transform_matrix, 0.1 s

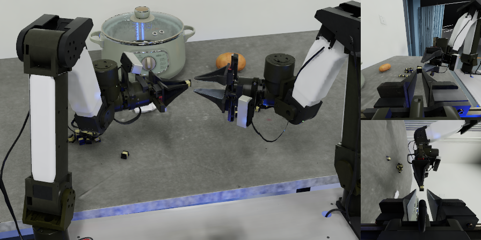R 295 -37 161, 40 92 0, 0 0 100, 27. L 301 0 158, 20 -98 0, -98 -20 -1, 12. Camera -756 208 748, 83 -16 -53, -19 -98 0
right matrix: -0.917 0.001 0.398 0.295 0.398 -0.005 0.917 -0.037 0.002 1.000 0.004 0.161; gripper: 0.027
left matrix: -0.010 -0.979 0.202 0.301 -0.003 -0.202 -0.979 0.000 1.000 -0.010 -0.001 0.158; gripper: 0.012

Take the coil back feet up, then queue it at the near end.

right matrix: -0.917 -0.010 0.398 0.298 0.398 -0.006 0.917 -0.031 -0.007 1.000 0.009 0.162
left matrix: -0.008 -0.979 0.202 0.301 -0.004 -0.202 -0.979 0.001 1.000 -0.008 -0.003 0.158; gripper: 0.000
